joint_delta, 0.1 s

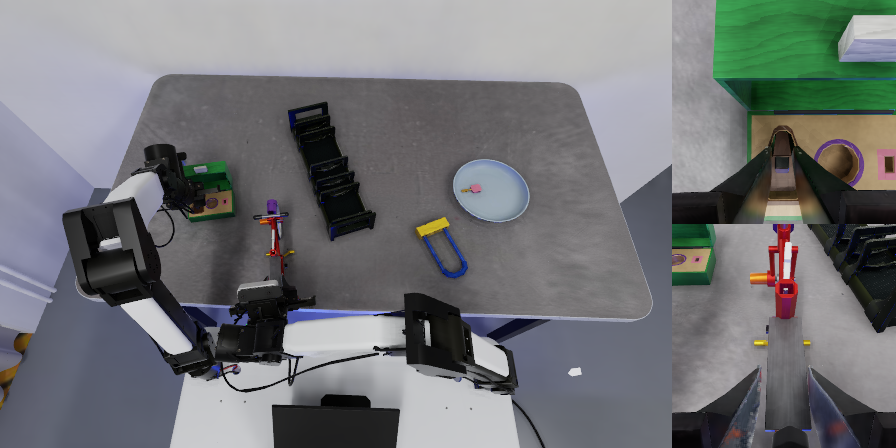R joints 90 127 97 -45 59 71, 161 159 107, 86 12 -50, 14 -99 0, 27. L joints 16 103 64 -26 2 4, 391 403 44, 39 8 -92, 20 -98 0, 14. Camera -87 15 852, 46 2 -89, 3 -100 -1

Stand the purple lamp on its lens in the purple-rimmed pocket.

R500501502498500500473 L500485504481500499518
